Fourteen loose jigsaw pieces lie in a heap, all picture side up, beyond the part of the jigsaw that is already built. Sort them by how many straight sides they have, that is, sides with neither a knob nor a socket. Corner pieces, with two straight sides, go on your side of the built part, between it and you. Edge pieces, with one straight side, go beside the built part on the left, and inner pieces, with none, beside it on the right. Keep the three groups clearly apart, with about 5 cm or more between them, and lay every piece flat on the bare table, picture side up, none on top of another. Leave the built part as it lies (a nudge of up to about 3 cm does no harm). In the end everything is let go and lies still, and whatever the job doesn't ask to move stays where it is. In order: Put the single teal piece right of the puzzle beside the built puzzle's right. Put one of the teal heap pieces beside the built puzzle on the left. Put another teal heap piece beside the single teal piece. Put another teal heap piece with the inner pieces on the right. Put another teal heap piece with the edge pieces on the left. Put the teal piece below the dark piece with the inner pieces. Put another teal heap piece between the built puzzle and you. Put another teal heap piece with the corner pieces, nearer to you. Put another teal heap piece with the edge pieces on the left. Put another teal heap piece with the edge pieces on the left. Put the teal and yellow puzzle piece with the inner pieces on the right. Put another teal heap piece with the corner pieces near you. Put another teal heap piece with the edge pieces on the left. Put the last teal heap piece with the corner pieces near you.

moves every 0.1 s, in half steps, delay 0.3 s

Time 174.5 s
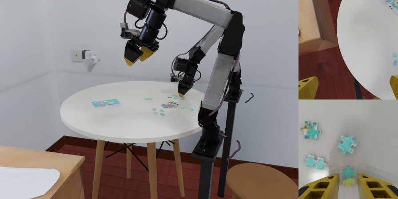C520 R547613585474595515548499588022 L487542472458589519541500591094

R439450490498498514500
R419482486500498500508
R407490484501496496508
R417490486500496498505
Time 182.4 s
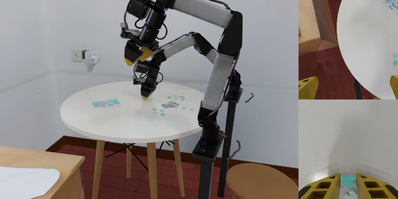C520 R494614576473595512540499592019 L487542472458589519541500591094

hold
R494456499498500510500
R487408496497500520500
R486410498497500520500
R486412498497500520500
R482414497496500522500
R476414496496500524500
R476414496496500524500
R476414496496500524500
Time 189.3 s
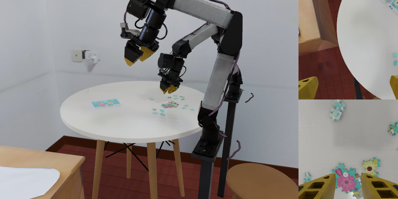C520 R519600560472594521584513552031 L487542472458589519541500591094

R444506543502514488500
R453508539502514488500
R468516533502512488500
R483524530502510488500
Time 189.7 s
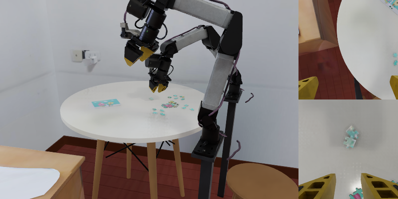C520 R507601566475594524588512545031 L487542472458589519541500591094

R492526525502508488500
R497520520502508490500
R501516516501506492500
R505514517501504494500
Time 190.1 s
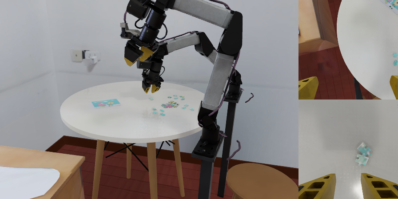C520 R500603570480594526591509540031 L487542472458589519541500591094

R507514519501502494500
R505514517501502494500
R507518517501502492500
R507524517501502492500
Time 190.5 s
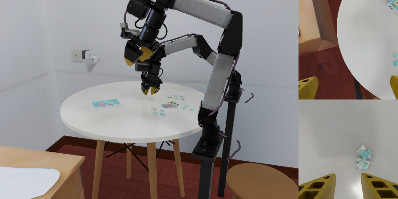C520 R499606571482595527592506539031 L487542472458589519541500591094

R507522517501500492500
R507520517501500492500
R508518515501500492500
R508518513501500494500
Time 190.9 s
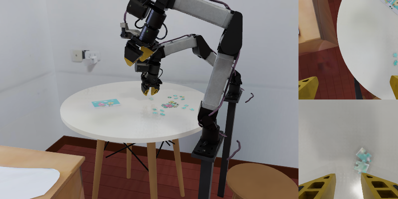C520 R499607571483595527592505538031 L487542472458589519541500591094

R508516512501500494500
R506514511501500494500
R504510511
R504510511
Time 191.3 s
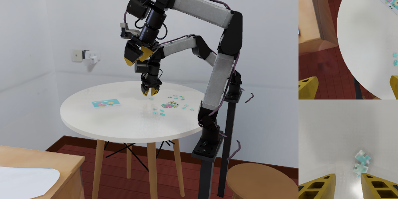C520 R499608572484595527592504538031 L487542472458589519541500591094

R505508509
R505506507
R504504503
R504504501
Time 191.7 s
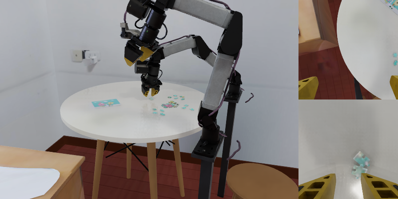C520 R499609573485595528593504537031 L487542472458589519541500591094

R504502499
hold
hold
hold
